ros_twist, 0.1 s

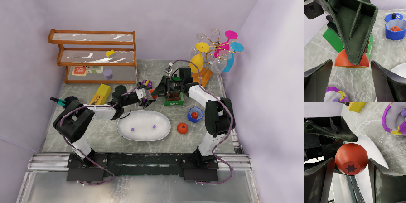R 343 -51 174, 11 95 -29, 39 -31 -87, 57. L 332 -34 176, 36 -93 -2, -91 -35 -24, 68. Camera -156 5 976, 48 -4 -87, 0 -100 5

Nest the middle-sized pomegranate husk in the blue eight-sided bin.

right_twist: {linear: {x: 0.000, y: 0.000, z: 0.000}, angular: {x: 0.00, y: 0.00, z: 0.00}}
right_gripper: {position: 0.044}
left_twist: {linear: {x: -0.019, y: 0.013, z: -0.009}, angular: {x: 0.03, y: 0.01, z: -0.07}}
left_gripper: {position: 0.073}
